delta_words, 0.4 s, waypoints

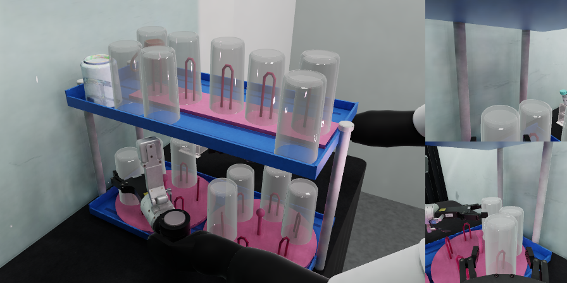R -17 493 875, -94 -1 -33, -33 0 94, 71. L -195 505 761, -48 0 88, 88 0 48, 71. Camera 631, 0 49 87, 100 0 0

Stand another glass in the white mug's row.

R right 0 tipaway 0 open 1 L left 9 up 1 away 18 tipaway 0 open 1
